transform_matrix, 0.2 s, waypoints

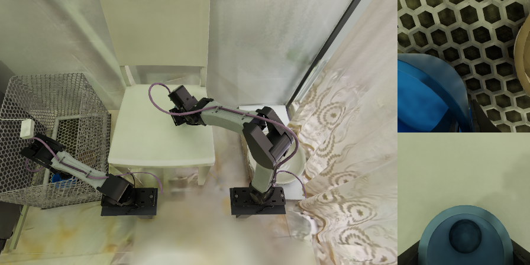R 329 53 439, 53 28 -80, 48 -88 1, 54. L 195 658 35, 10 23 -97, 55 -82 -14, 8. Camera -172 -3 1232, 46 -2 -89, -1 -100 2
right matrix: 0.704 0.478 0.526 0.329 0.391 -0.878 0.275 0.053 0.593 0.012 -0.805 0.439; gripper: 0.054
left matrix: 0.826 0.555 0.103 0.195 0.523 -0.821 0.231 0.658 0.213 -0.137 -0.967 0.035; gripper: 0.008

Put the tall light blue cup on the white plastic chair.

right matrix: 0.699 0.473 0.536 0.327 0.376 -0.881 0.288 0.055 0.608 0.000 -0.794 0.443; gripper: 0.013
left matrix: 0.815 0.569 0.112 0.195 0.533 -0.811 0.240 0.662 0.228 -0.136 -0.964 0.035; gripper: 0.000
